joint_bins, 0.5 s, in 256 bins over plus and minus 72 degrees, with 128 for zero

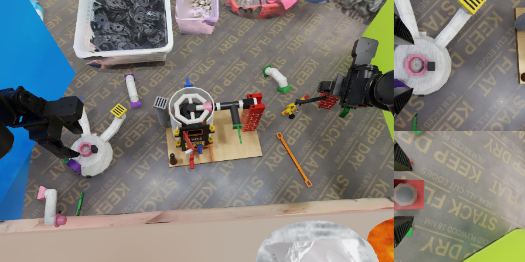R joints -87 -48 89 -56 -118 48 -34, 650 -426 88, 49 -13 -86, -26 -96 0, 63. L joints -106 69 -111 -99 24 26 -70, 463 335 109, 0 -26 -97, -100 -3 1, 61. Camera 146 3 873, 42 0 -91, 0 -100 0

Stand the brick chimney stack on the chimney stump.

128 129 128 130 129 128 130 35 128 128 128 128 128 128 128 166
